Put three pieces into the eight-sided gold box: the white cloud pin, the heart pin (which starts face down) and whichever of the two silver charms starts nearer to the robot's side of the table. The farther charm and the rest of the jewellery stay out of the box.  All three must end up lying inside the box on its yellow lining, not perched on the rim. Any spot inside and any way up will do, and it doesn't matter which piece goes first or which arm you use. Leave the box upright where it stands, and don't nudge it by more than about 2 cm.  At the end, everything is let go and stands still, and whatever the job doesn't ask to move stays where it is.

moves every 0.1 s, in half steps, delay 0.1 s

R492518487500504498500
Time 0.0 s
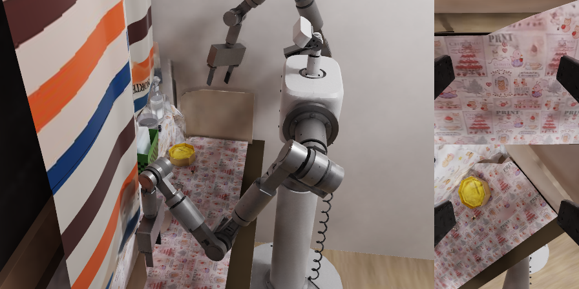C535 R499746720473596500576521562094e565611690 L445808524498600502515499599094e499782509

R487534476500508498500
R478560457499514494500
R470576444499518492500e422540464
R467588436501520492460e416552459
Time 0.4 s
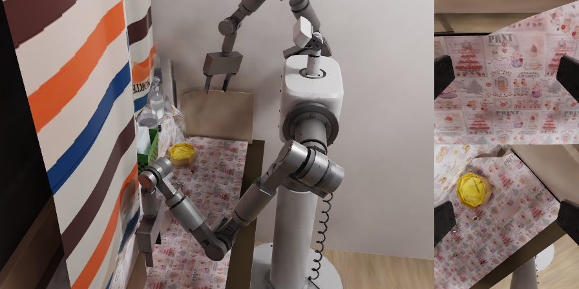C535 R495755713477597501581519555094e555616685 L445808524498600502515499599094e499782509

R465592434501518490460
R466594432501518490460
R464594432501518492476
R464596430501516492489
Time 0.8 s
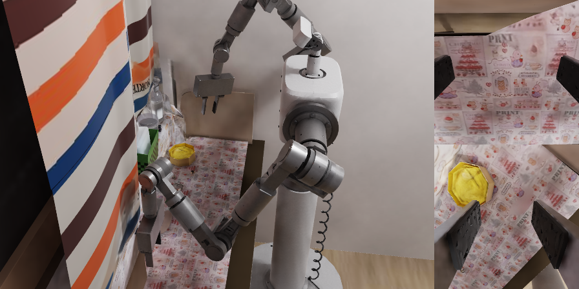C535 R488774699484599505590513541042e537627682 L445808524498600502515499599094e499782509

R464598428501516492500
R464598426501516490500
R466596430503516490500
R467594434503520492500
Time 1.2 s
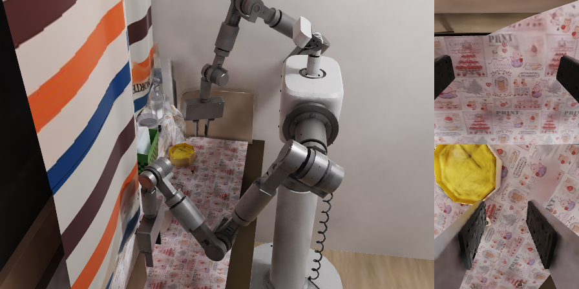C535 R480795684491599507596506527036e520643684 L445808524498600502515499599094e499782509

R466594432503518492500
R467586438501516492500
R470578442501514494500
R478556459502508498500
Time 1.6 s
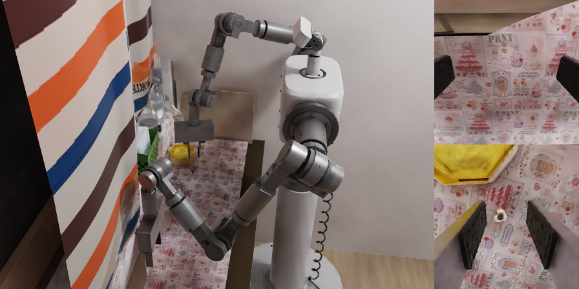C535 R472813671498599510599501514036e506664685 L445808524498600502515499599094e499782509

R484538472
R490516487e488526512
R497504496e494508513
hold
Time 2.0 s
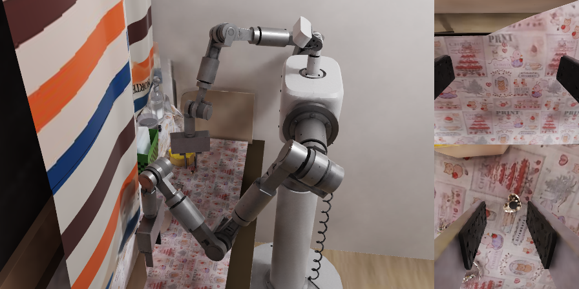C535 R470820665499599510599500513036e501674686 L445808524498600502515499599094e499782509

R498496502
R498496502
hold
hold
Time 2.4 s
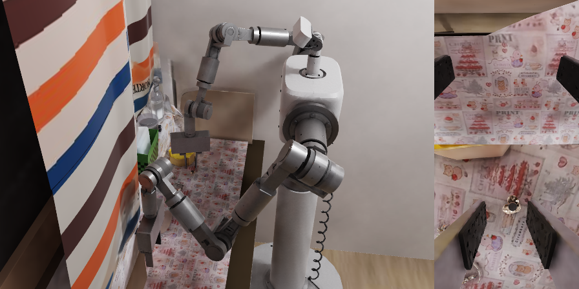C535 R470820665499599511599500513036e501675687 L445808524498600502515499599094e499782509

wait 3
R506512499
R512524500
R510530501e487528520
R504530501e484534530
R503522504
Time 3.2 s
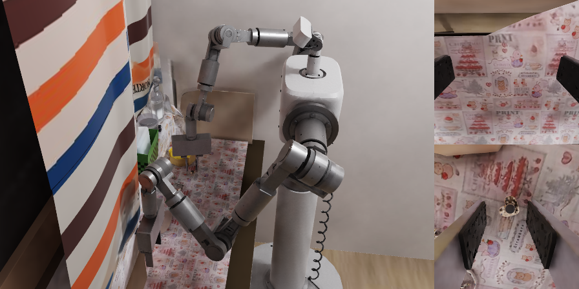C535 R471825666498599510599500512036e500678688 L445808524498600502515499599094e499782509

R502516502
R500508502e493514519
Re495508519
hold
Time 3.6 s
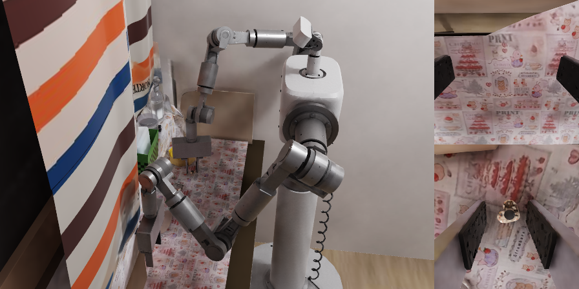C535 R471827666498599510599500512036e498682691 L445808524498600502515499599094e499782509

hold
R502502498
R502504498
Re493518533
R500504500e490524542
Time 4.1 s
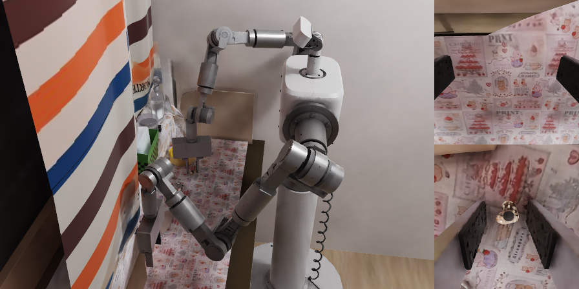C535 R471828666499599510599500512036e498682693 L445808524498600502515499599094e499782509

R500506502
hold
R500502500e494518527
R500500500
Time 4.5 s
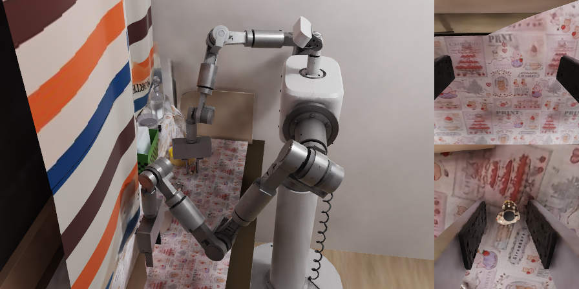C535 R471828666498599511599500513036e496685697 L445808524498600502515499599094e499782509

hold
hold
hold
hold
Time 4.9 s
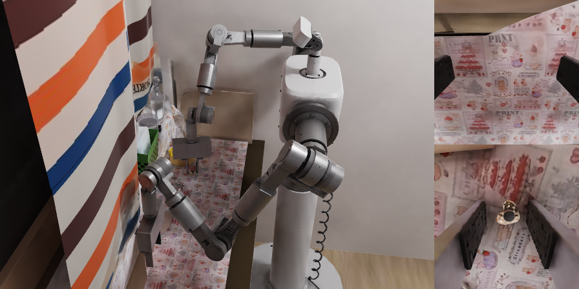C535 R471828666498599510599500512036e496687700 L445808524498600502515499599094e499782509

Re501496492
R500496500
R500492500e497510525
R498494500e496514529
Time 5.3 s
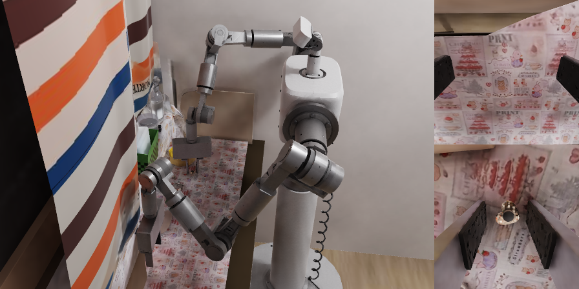C535 R471828666498599510599500512036e496687700 L445808524498600502515499599094e499782509

hold
R500500500500500500465
R500500500500500500465
R500500500500500500483
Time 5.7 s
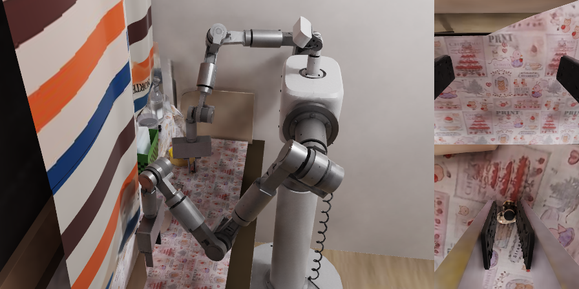C535 R471827666498599510599500512013e496688702 L445808524498600502515499599094e499782509

R500500500500500500493
R500500500500500500493
R500500500500500500493
R500488500
R500476500
R498454500
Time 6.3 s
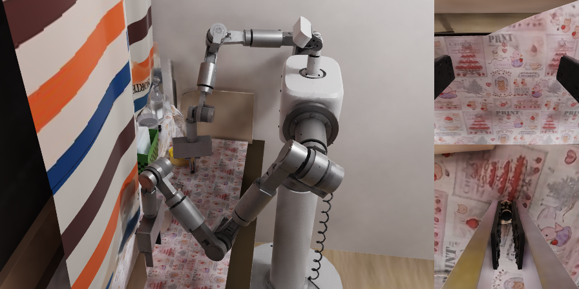C535 R471826666499599510599500512008e496687703 L445808524498600502515499599094e499782509

R500438500e508466529
R498460500e504484526
R498490500
hold
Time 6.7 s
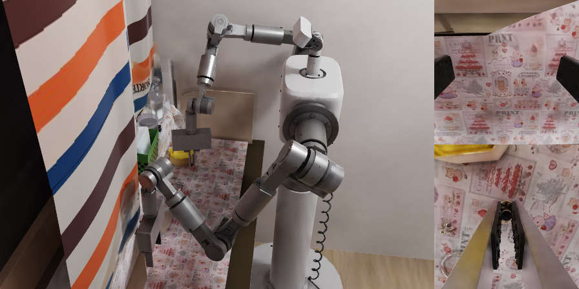C535 R471817666499599510599500512008e497682707 L445808524498600502515499599094e499782509

hold
R495482509503476495493
R490466517509454491493
R487462526511450488493
R486466532508448487493
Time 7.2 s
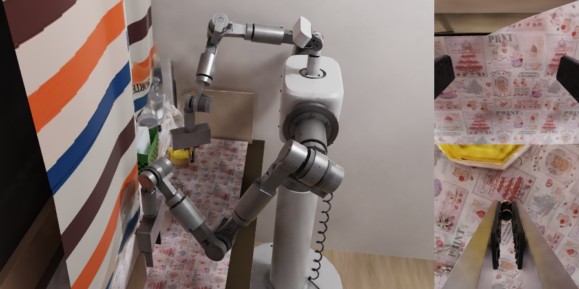C535 R470813669501599515594494535008e497681708 L445808524498600502515499599094e499782509

R481474539508446485493e497510523
R480482543508446485493
R480490545508448483493
R480492545508448483493
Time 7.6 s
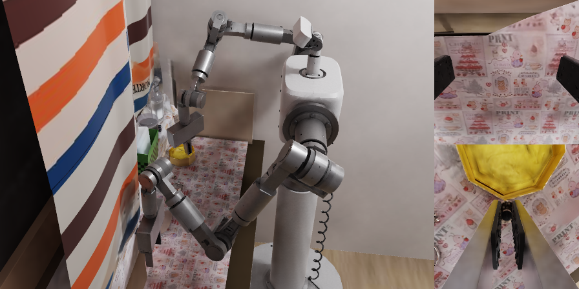C535 R466808677504598522570482569008e497682711 L445808524498600502515499599094e499782509

R480498545508448483493
R478502545507448481493
R480512543505448479493
R481520541505450479493
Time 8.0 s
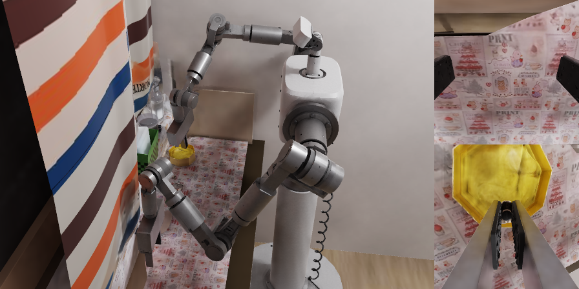C535 R462808687508595529534470589008e496687712 L445808524498600502515499599094e499782509

R485534536504468485493
R486546532503484492493
R493542519501494496493
R497532510
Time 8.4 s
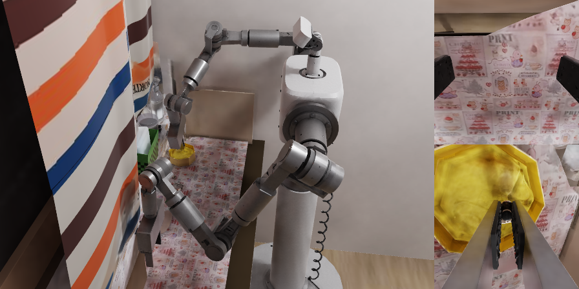C535 R458815694510594533512465593008e495694713 L445808524498600502515499599094e499782509

R499516504500500500519
R500504500500500500519
R500500500498500500508
hold
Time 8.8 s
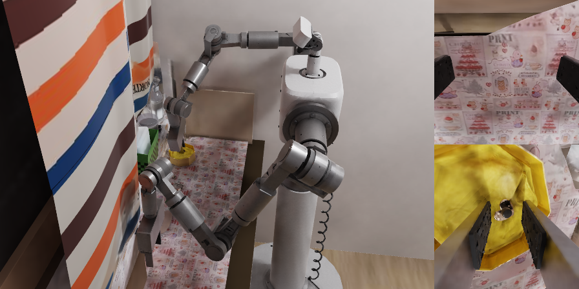C535 R458818695511594533512465593027e494697713 L445808524498600502515499599094e499782509

hold
hold
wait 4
R497478490
R495456480
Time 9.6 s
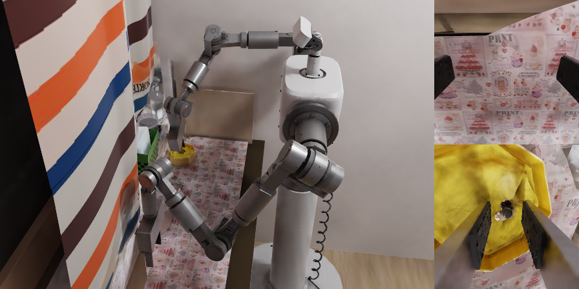C535 R458817695510594533512466593027e495696713 L445808524498600502515499599094e499782509

R491442449494488501500
R489438419488476500500
R491466390482466499507
R494496372478460499507
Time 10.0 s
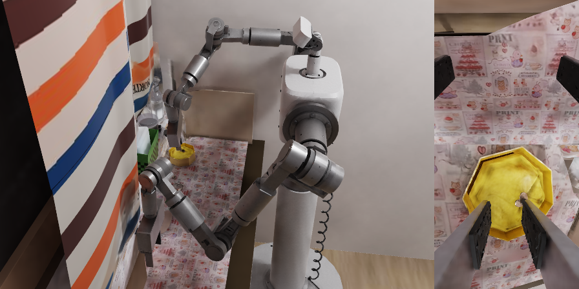C535 R456806682507596528500472596029e495690709 L445808524498600502515499599094e499782509

R497510363476458501500
R495512363478458503500
R495514365478458503500
R497514365478458505500
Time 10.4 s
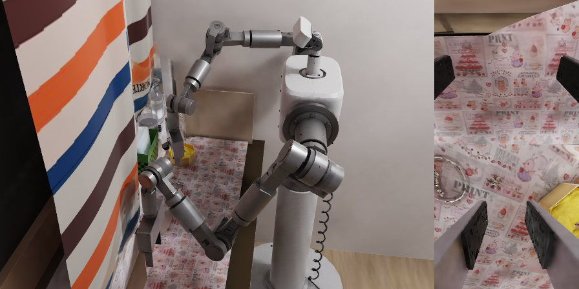C535 R455808654500599513470488595034e495693700 L445808524498600502515499599094e499782509

R497518365481458509500
R495522365481456509500
R496536383483462508500
R494546402487468510500
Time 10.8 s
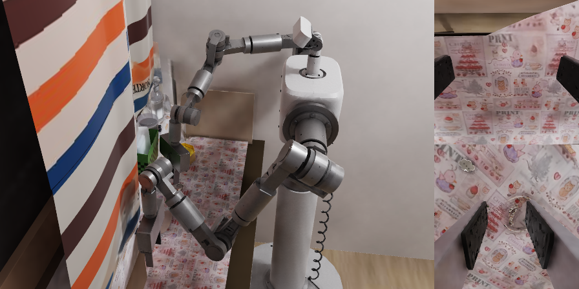C535 R453812626492600497442498581034e496700690 L445808524498600502515499599094e499782509

R497540432493482505500
R498532456e508560471
R499518480e504542487
R503508495
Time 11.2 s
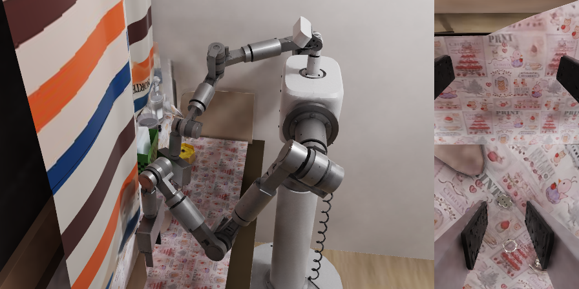C535 R452820614490599491433500574034e498709682 L445808524498600502515499599094e499782509

hold
hold
R495514497
R491528495
R495534495
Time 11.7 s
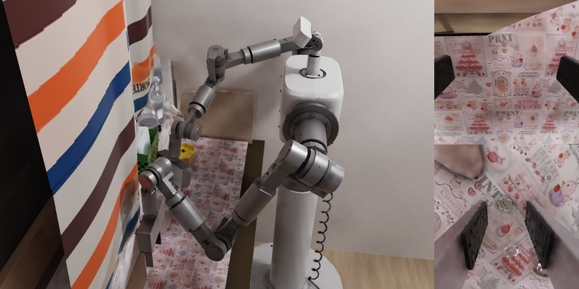C535 R451822613490599491433500574034e498713682 L445808524498600502515499599094e499782509

R497534494
R499526496
R502518498
R500508500500498500467
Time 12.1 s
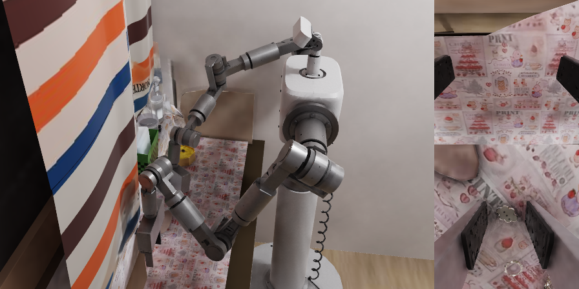C535 R451828612490599491433500575034e500722680 L445808524498600502515499599094e499782509

R500502500500498500467
R500500500500500500484
R500500500500500500484
R500500500500500500484
R500488500
R500476500
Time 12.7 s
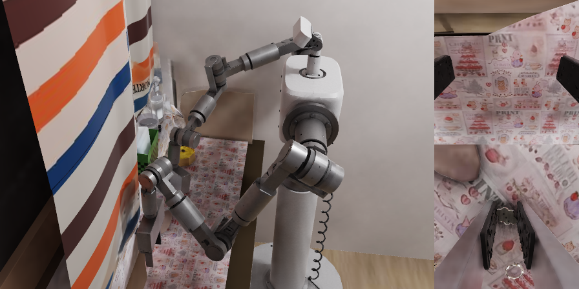C535 R451828612490599491433500574017e500722680 L445808524498600502515499599094e499782509

R500454500
R498438500
R498460500
R498490500e499502506
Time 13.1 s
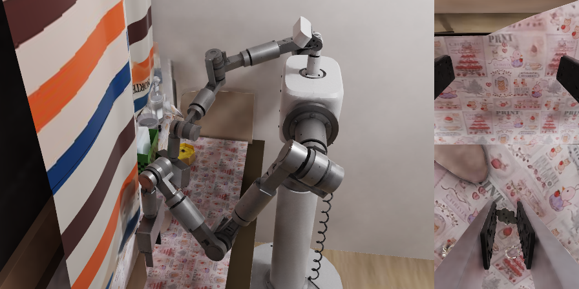C535 R451819612490599491432500574017e498717682 L445808524498600502515499599094e499782509

Re501510504
hold
hold
hold
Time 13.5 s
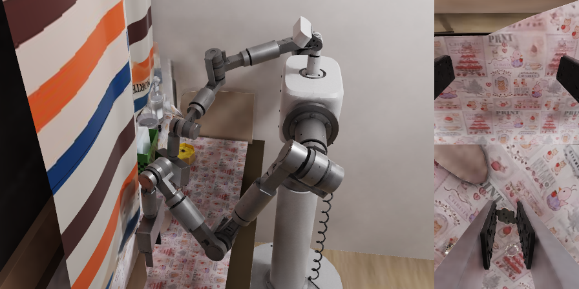C535 R451818612490599491433500574017e498717683 L445808524498600502515499599094e499782509

R504494526504510497490
R507488552507520495490
R511480581513530492490
R516474601517536492490
R516470617519542493490
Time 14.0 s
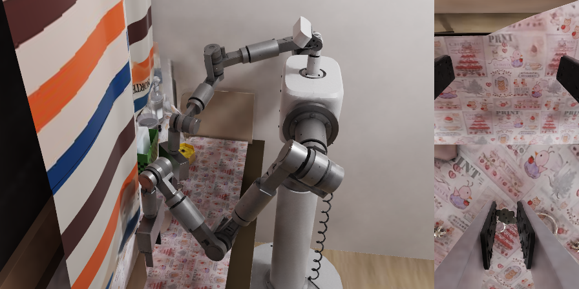C535 R453815624494600500447497584017e497714689 L445808524498600502515499599094e499782509

R518468629521548493490
R518472633523548495490
R518476633524546497490
R518484633524546501490
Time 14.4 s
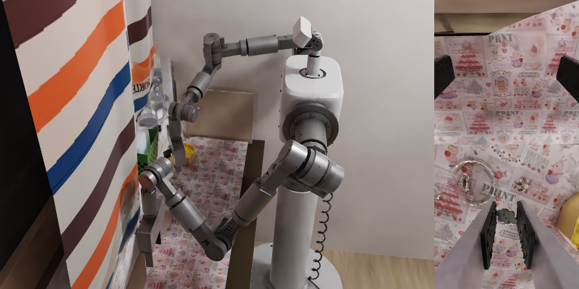C535 R458810651501599517478484596017e495707701 L445808524498600502515499599094e499782509

R519490635525548503490
R520500630520538501490e501470554
R520506627518528501490e504470556
R513526595510516503490
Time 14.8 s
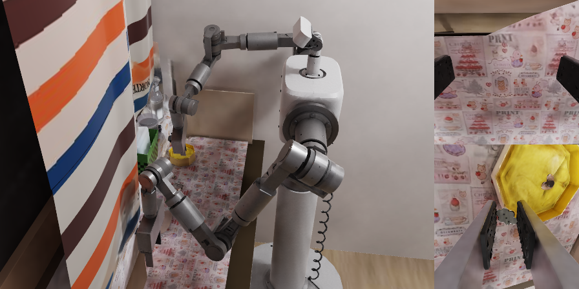C535 R462808678507595532508468594017e494703712 L445808524498600502515499599094e499782509

R509548565
R505548536
R502538518
R501520506500500500514
